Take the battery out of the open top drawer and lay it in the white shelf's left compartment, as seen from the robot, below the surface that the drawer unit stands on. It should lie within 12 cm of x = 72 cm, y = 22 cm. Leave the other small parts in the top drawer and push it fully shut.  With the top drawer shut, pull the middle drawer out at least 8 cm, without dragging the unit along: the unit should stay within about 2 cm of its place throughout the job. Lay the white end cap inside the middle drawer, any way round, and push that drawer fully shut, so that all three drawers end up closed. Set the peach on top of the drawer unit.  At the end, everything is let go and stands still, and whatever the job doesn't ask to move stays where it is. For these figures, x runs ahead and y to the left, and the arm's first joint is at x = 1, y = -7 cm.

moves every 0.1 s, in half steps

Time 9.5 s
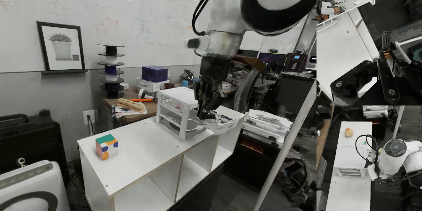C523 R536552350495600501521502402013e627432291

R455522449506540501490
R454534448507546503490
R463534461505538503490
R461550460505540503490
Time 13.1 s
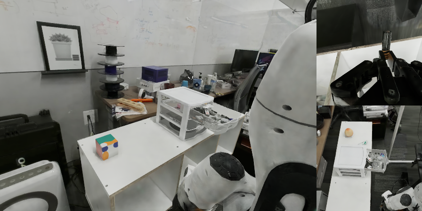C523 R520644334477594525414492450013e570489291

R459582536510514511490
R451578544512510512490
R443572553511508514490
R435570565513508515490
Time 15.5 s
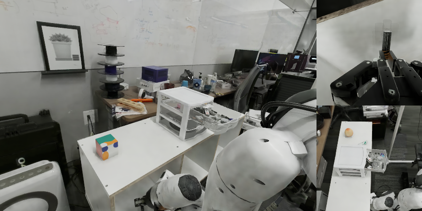C523 R495667365460581542412479457013e571534296

R492520494
R492518494
R492516494
R494510495501500498519
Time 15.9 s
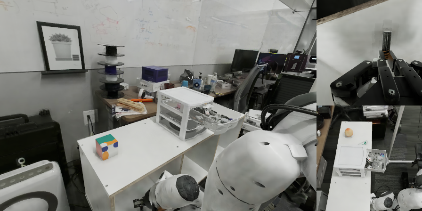C523 R495668365461582542412480458013e572536296

R496506494501500498519
R498502495502500501518
R500500496500500500509
hold
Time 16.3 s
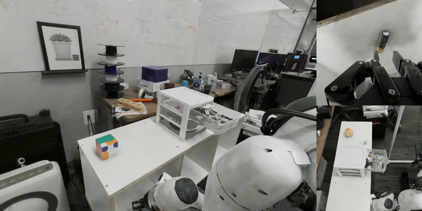C523 R494669364461582542412480457032e572537295

R503498503
R503496503
R503498503
hold
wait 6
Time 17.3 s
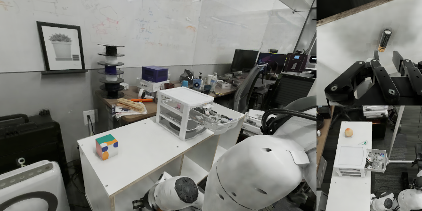C523 R494669365462582542411480458032e572537295

R500498496
R500498496
R500498496
R499498497
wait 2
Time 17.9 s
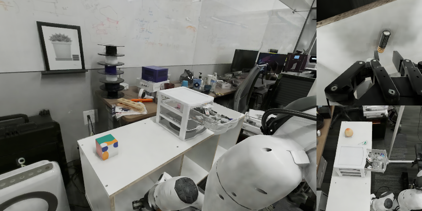C523 R494669364462582542411480458032e572536295

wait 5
R519484478
R533470458499498497500
R547460436497496492500
R557456420492494488500
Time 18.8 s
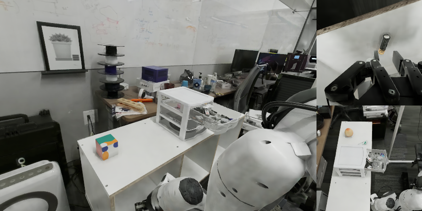C523 R497668361462583541411480458032e570533294

R561454416490494484500
R566452414489492482500
R570450420488492479500
R574450422488492479500
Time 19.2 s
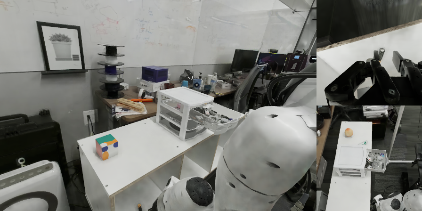C523 R505663347468588534412485456032e567517292

R562458443491494482500
R574442440490492473500
R586424434490488465500
R593396437495484454508
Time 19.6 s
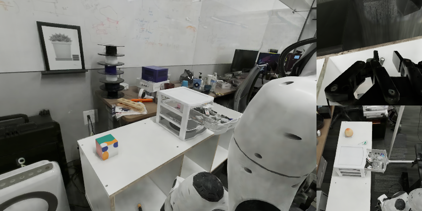C523 R514656337477593527413493451033e567503289

R593370442497482448508
R587350463504482444505
R582340480509482447500
R575338499514480447500
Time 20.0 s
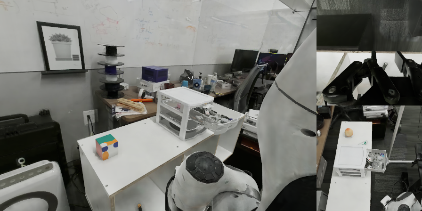C523 R523641329496597525419512442040e570484279

R568342510515480449500
R563346516516480450500
R555348519517480453500
R550348521517480453500
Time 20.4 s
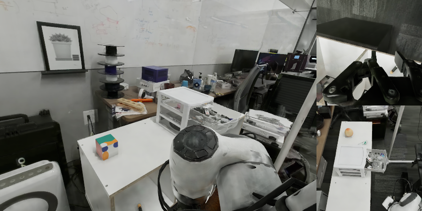C523 R534617329521592532435538434039e579466267

R544348520519478454500
R541348521519478454500
R536346521520478456500
R538350527524478458500
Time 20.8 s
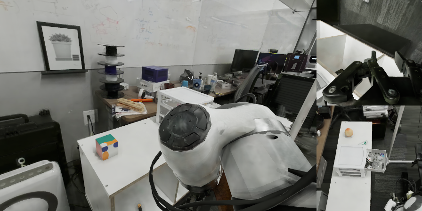C523 R542598329539582542457556430039e588457261

R540354532527478460500
R548370544534478465500
R553382553538478469500
R557406562544478476500
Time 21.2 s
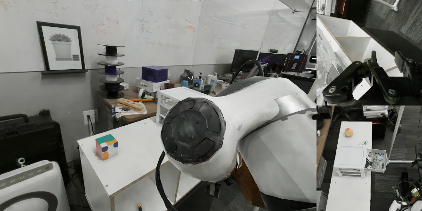C523 R551582333548569555477570432039e594451258

R558424566549478485500
R538444555540486494500
R538458557544486500500
R534466564547484504500
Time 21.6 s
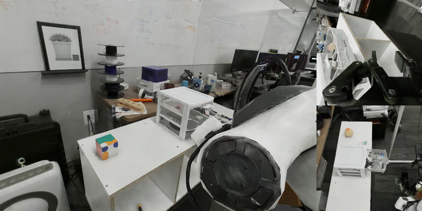C523 R563575340548551572494583444039e597450253

R519470559543486507500
R520480566546484510500
R518488575550480512500
R507488567544482514500
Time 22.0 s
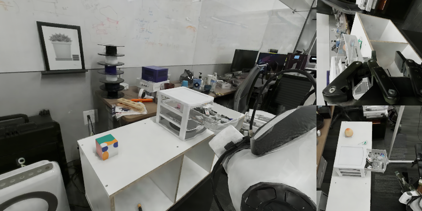C523 R571575346544539581500590457039e597452249

R513490572547480513500
R513490577551476513500
R501486569544478514500
R498486581547476513500
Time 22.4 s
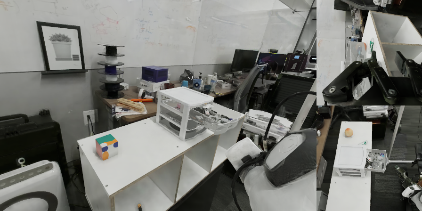C523 R580576353538524589503596472039e593460242

R494486590549474514500
R482486582542476513500
R460488587534480513500
R437488590527482513500
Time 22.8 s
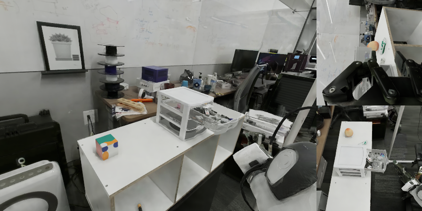C523 R586576364531509595505599489039e587475235

R410488595520486514500
R398488603513488515500
R391488608509492515500
R390488610509492515500
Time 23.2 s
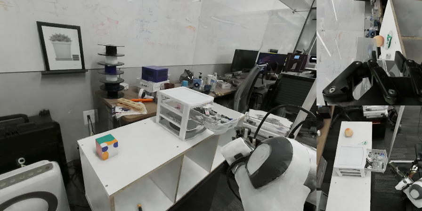C523 R580576374529505596504600493039e581483238

R391486608508492512500
R391486606507492510500
R392486600507490508500
R398486592506490507500
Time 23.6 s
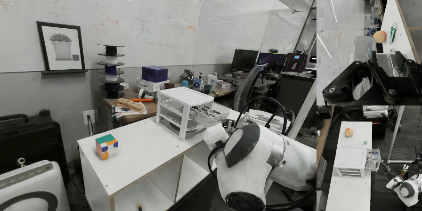C523 R573576385530505595502600494039e575486246

R403486581506490507500
R416486563506488507500
R421486556506488507500
R425484549506488505500
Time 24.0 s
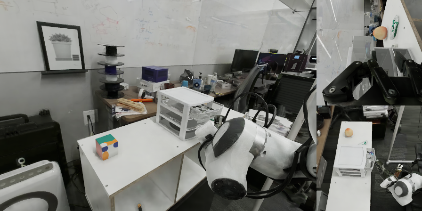C523 R568576392530506595502600493039e573488251

R427484548506490505500
R428484546506490505500
R431484545507490508500
R432484543507490508500
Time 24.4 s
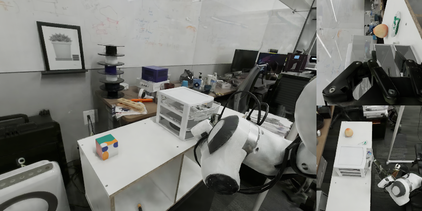C523 R566576394530506595502600494039e572489253

R432484543506490505500
R434484542506490505500
R437484537506490505500
R441484532506490507500
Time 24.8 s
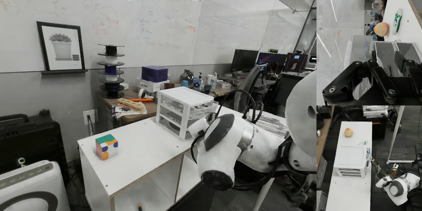C523 R564576397530505595502600494039e571490255

R444484527506490507500
R447484524506490507500
R447484524506490505500
R447484524506490505500
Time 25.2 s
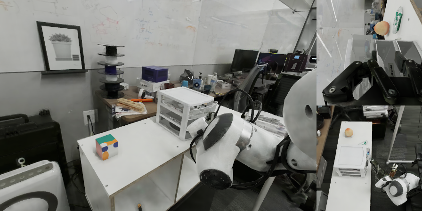C523 R563576398530505595502600494039e571490255

R452486522506490505500
R466490517505492504500
R482496509503496503500
R494500504
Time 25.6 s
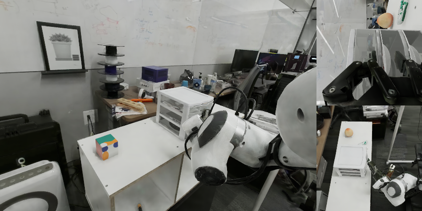C523 R557574400526504597500600496039e570493256

hold
hold
hold
hold
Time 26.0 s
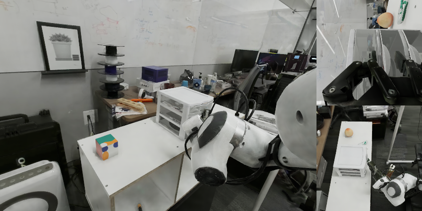C523 R557574400526503597499600497039e570493256

R503504495
R507506490
R507506490
R507506490
R507506490500500500461
R507506490498500499461
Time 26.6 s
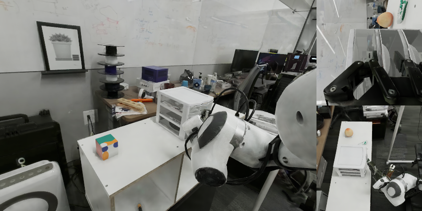C523 R557575400525503597499600497036e570493256

R509504491500500500465
R510502493500500500474
R510500493500502500484
R510500493500502500490
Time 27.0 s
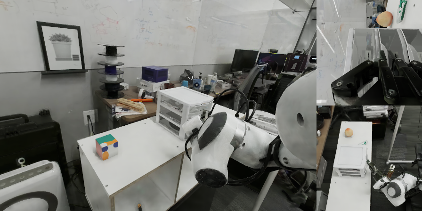C523 R557575400525503597499600497011e570493255

R526500472500502500490
R542500451500502500490
R557500434
R565500422
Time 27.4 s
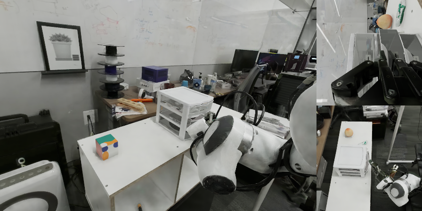C523 R561575395524503597500600498011e572493251

R568500419
R568500419
R552500440
R548500443
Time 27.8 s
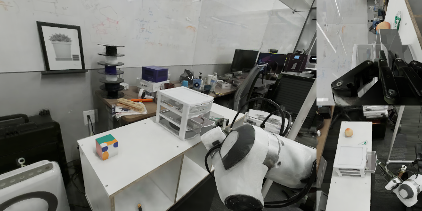C523 R568575385524502597500600498011e576490243

R543500449
R542500451
R534500460
R532498464
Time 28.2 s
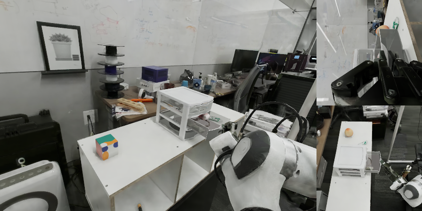C523 R572575380523502597500600498011e578487239

R528498469
R527498471
R526498472
R525498474
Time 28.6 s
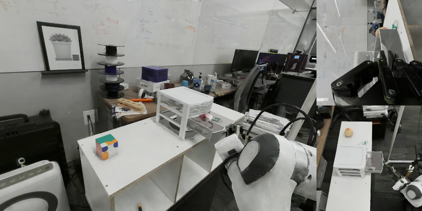C523 R575575377523503597500600497011e580486238

R522498475
R522498475
R522498477
R517498482
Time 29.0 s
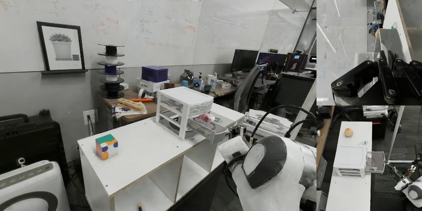C523 R577575375523503597500600497011e581484236

R516498485
R512498488
R510498492
R510498492
R510498492
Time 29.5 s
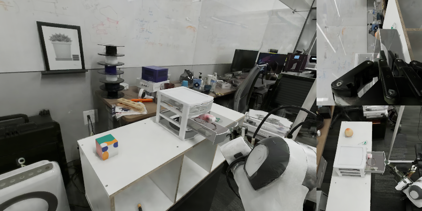C523 R577575374523503597500600497011e581483236

R510498493
R507498494
R504498500
hold
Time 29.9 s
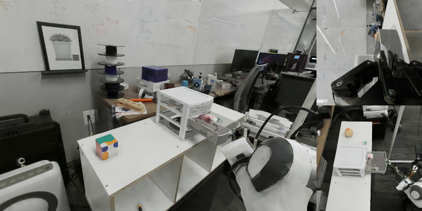C523 R578575373525504597499600497011e582482237

R500498504
R499498506
R499498506
R499498506
R499498506
R497498505
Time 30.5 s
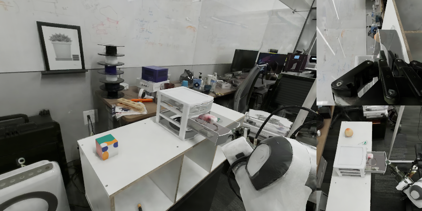C523 R579575373525504597499600496011e582481237

R498498504
R498498504
hold
hold
hold
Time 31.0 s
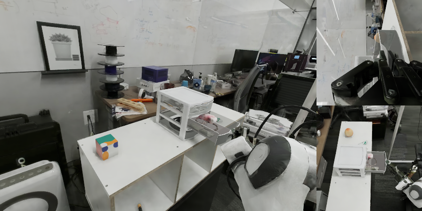C523 R579575373526504596499600496011e582481238

R497498501501498498529
R497498501501498498530
R501494483501498498528
R502490461500498500518
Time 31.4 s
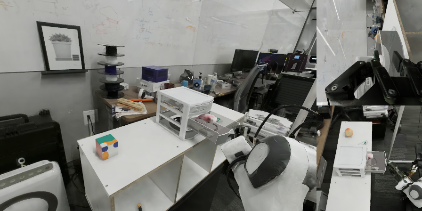C523 R579574373526503596499600497035e582480238

R513482453488506497515
R521476446478512496506
R530472454465522495505
R536468466454528494500
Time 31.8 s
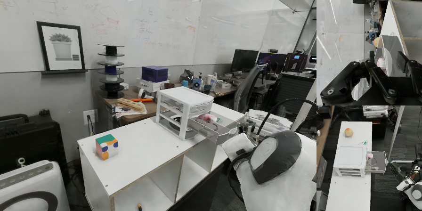C523 R581571370533508594503600491046e585473239

R541472479450532494500
R542478486445534495500
R542484491444534496500
R537488491444534496500
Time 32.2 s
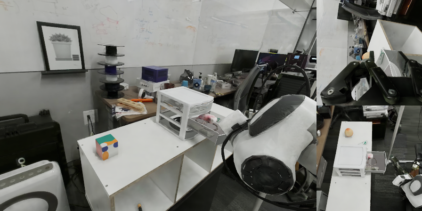C523 R588567370549525583504595469046e591457252

R531486495445532499500
R523484497445532499500
R518482508446530502500
R514480517446528503500
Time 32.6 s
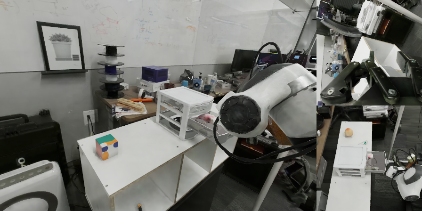C523 R594564371564542564500584446046e598446267

R513478535446524506500
R511476547447522511500
R508478563451518515500
R503480574456514519500
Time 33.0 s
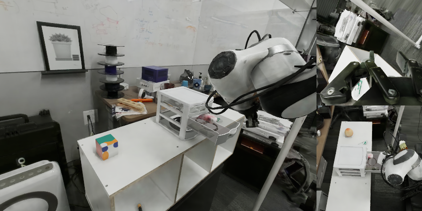C523 R599561380570558542488567427046e604441279

R494484566466508517500
R488486569471502520500
R483490574475498521500
R479492583476496524500
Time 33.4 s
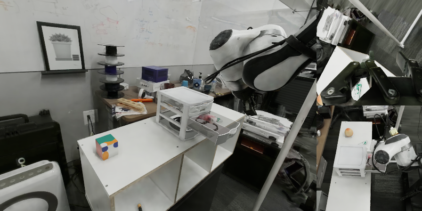C523 R602559389567568529480554418046e606440288

R477496569484496519500
R476498577487494523500
R472502584487490523500
R471504597486490526500
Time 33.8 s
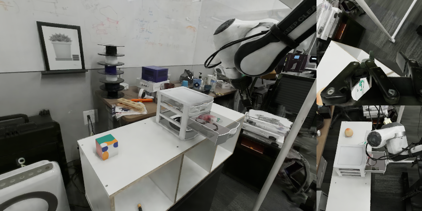C523 R603557399560578520474542413046e608441295

R473504582491490520500
R470508590489484519500
R463514595488478521500
R456518590489476519500
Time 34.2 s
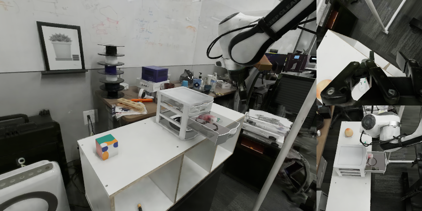C523 R603557409549586514473530409046e609443302

R455524598488470521500
R449530600485464522500
R440534596485456522500
R439538593485452522500
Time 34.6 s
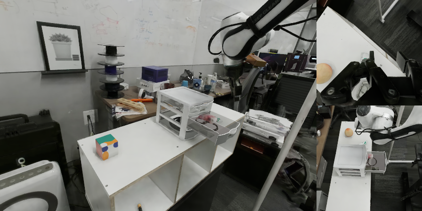C523 R599559422535593510486516402046e609447312

R435540584488450521500
R432542576491448520500
R431544567491448520500
R431546563492446518500
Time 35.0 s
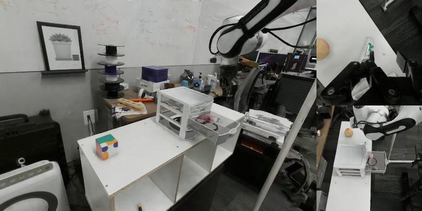C523 R592563430522597508509506401046e611451320

R431546559493446519500
R433546555493446519500
R432548552496446518500
R431548550496446518500
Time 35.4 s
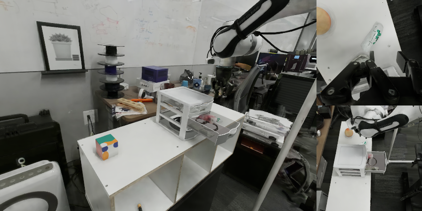C523 R586567435510599506534502406046e612456326

R431550550496448518500
R430550547496448518500
R432550548493448519500
R432552543492446518500
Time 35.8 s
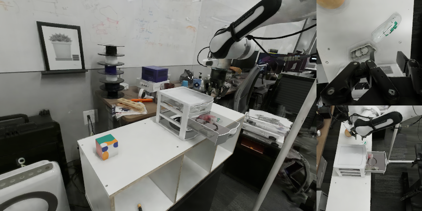C523 R579572441499600503557503418046e614461333

R433550540491450516500
R437548537491456514500
R441544532492462512500
R447540528495468511500
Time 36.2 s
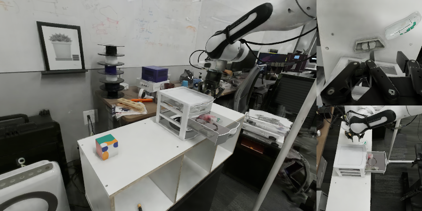C523 R574576445492600497573504432046e616469339

R452538522496474509500
R458534520497478507500
R460532515497480507500
R460532515497482507500
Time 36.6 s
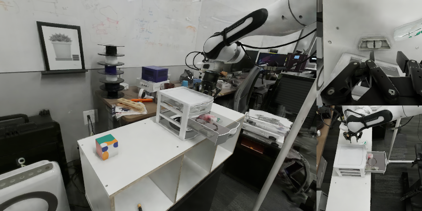C523 R571578447489599494580506440046e616474343

R461532513495484506500
R465530510496486505500
R470528508498492504500
R473526505
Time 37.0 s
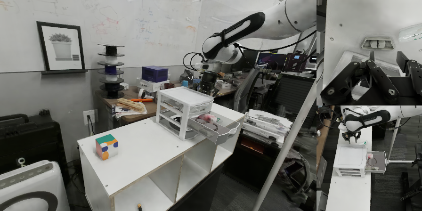C523 R569579448487599492583506444046e617478345

R475524502
R476522500
R477520498
R479520497
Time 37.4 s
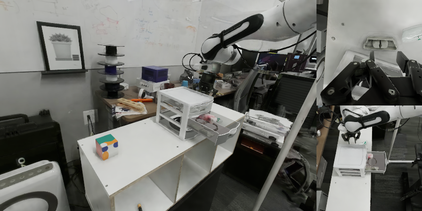C523 R568580449486599492583507445046e616480346

R487514499
R493508501
hold
hold
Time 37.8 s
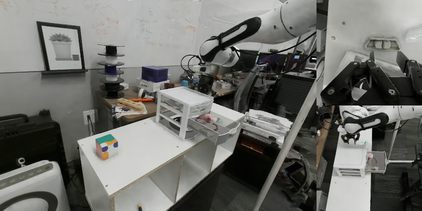C523 R566582449486599492583507445046e616482346

R500496500
hold
R503498497
R503498497
